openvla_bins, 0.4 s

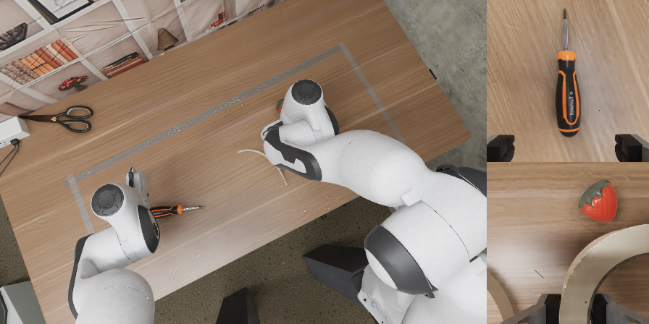R 147 -101 1072, 1 21 98, 89 -45 9, 21. L -281 138 995, 0 21 98, 10 97 -21, 76. Camera 1110, 0 -21 -98

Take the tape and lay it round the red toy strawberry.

105 101 135 128 128 128 0 128 127 128 128 128 128 254
